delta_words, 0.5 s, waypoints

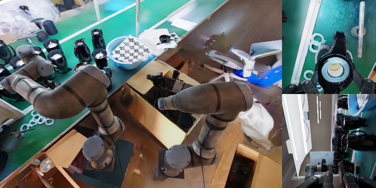R 66 724 623, -90 5 44, 5 100 -2, 16. L -605 829 601, -8 100 -4, 93 6 -37, 73. Camera 1045, 2 83 56, 100 -2 0

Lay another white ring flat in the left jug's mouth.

R right 0 tipaway 0 L left 17 up 65 near 7 cw 7 close 1
